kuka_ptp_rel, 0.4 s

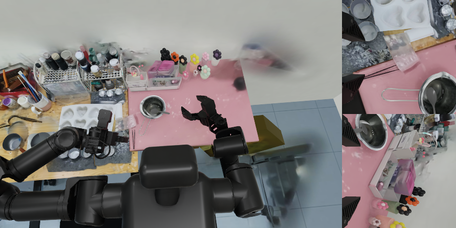R joints 9 -12 3 -151 7 74 37, 444 -127 140, 71 48 -52, 56 -83 1, 90. L joints -1 90 -6 -143 141 45 62, 295 226 111, 26 -10 -96, -28 -96 3, 62. Camera -24 -9 1160, 38 -2 -93, -6 -100 0

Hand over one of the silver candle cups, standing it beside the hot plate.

R: PTP_REL {A1 -2.33, A2 -0.43, A3 11.50, A4 0.92, A5 -3.63, A6 -1.04, A7 -7.59}
R: GRIP(74.4)
L: PTP_REL {A1 -12.10, A2 18.81, A3 -13.27, A4 3.06, A5 4.74, A6 1.16, A7 -14.95}
L: GRIP(63.4)
